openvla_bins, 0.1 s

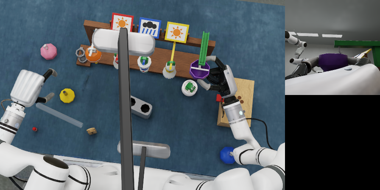R 193 -77 1143, -81 -28 -51, 18 -95 24, 60, tips -3 83 137, -14 135 153, -14 79 81, -30 80 71, -46 83 61. L -295 -32 1163, 62 -7 78, 20 -95 -25, 55, tips 2 82 134, 19 132 150, 18 80 81, 34 81 71, 54 79 71. Camera 1354, 0 -26 -97

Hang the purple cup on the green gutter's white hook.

129 125 129 128 128 128 40 128 128 128 128 128 128 128 128 128 128 128 128 128 128 128 128 128 128 128 128 128 162 128 128 128 128 128 128 128 128 128 128 128 128 128 128 128
